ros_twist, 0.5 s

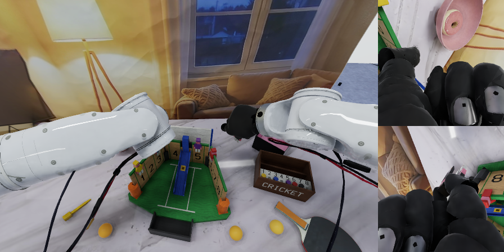R 549 -164 223, 31 -25 -92, -82 -55 -13, 13, tips -50 -118 188, -40 -138 195, -50 -116 104, -25 -109 113, -14 -106 107. L 546 132 221, 10 39 -92, 99 -4 9, 30, tips -22 118 209, -9 146 209, -23 116 122, -2 109 119, 11 106 111. Camera 164 -9 619, 72 1 -69, 0 -100 -2

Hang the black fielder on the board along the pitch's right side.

right_twist: {linear: {x: -0.067, y: 0.098, z: 0.042}, angular: {x: 0.14, y: 0.16, z: -0.64}}
right_gripper: {position: 0.000}
right_thumb: {thumb_x: 0.000, thumb_y: 0.000, thumb_z: 0.000}
right_index: {index_x: 0.000, index_y: 0.000, index_z: 0.000}
right_middle: {middle_x: 0.000, middle_y: 0.000, middle_z: 0.000}
right_ring: {ring_x: 0.000, ring_y: 0.000, ring_z: 0.000}
right_little: {little_x: 0.000, little_y: 0.000, little_z: 0.000}
left_twist: {linear: {x: 0.000, y: 0.000, z: 0.000}, angular: {x: 0.00, y: 0.00, z: 0.00}}
left_gripper: {position: 0.032}
left_thumb: {thumb_x: 0.000, thumb_y: 0.000, thumb_z: 0.000}
left_index: {index_x: 0.000, index_y: 0.000, index_z: 0.000}
left_middle: {middle_x: 0.000, middle_y: 0.000, middle_z: 0.000}
left_ring: {ring_x: 0.000, ring_y: 0.000, ring_z: 0.000}
left_little: {little_x: 0.000, little_y: 0.000, little_z: 0.000}
